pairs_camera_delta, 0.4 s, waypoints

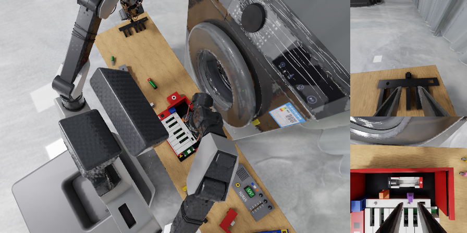R 77 57 750, 1 22 97, 56 80 -19, 21. L -227 -524 900, -20 -23 95, 91 -40 9, 24. Camera 1167, 0 -23 -97

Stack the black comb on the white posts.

R: position x=+0 y=+0 z=+0 grip=+1 | L: position x=-16 y=-19 z=+54 rotation rx=+0.6 ry=-1.1 rz=-1.3 grip=-1
